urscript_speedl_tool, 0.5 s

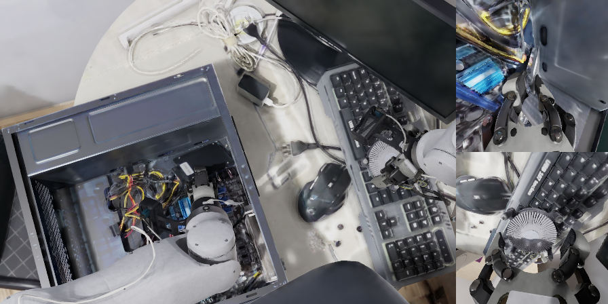R 320 1210 262, -20 97 15, 63 1 78, 115. L -54 1211 232, -13 72 68, -10 -69 71, 12. Camera 1277, 0 97 22, 100 0 0

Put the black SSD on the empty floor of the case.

speedl(in_tool([-0.001, -0.001, 0.001, 0.00, 0.00, 0.00]), a=5) # right
rq_move(8) # right
speedl(in_tool([0.000, 0.023, -0.022, -0.01, 0.01, 0.00]), a=5) # left
rq_move(255) # left
